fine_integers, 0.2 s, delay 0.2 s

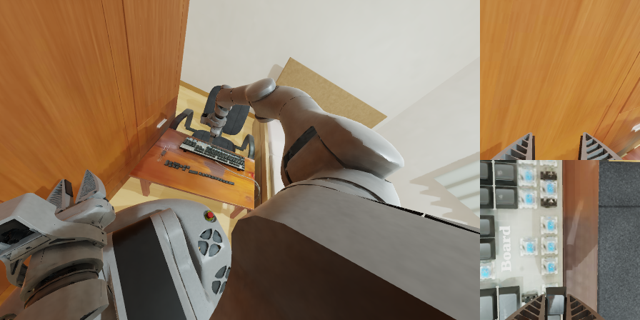R 587 -497 59, 11 -10 -99, 72 -68 15, 13. L 341 67 285, 93 -2 -36, 10 -95 30, 35. Base. Head -43 54. Camera 43 -22 687, 37 -64 -67, -56 -73 39
58743,-49679,5900,27578,11852,846,1335,34139,6707,28550,24108,3747,16528,3512,0,0,0,-7556,9511

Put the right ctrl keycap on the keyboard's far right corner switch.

58682,-49799,5378,27584,11811,852,1014,34131,6708,28574,24090,3745,16549,3586,0,0,5,-7562,9482
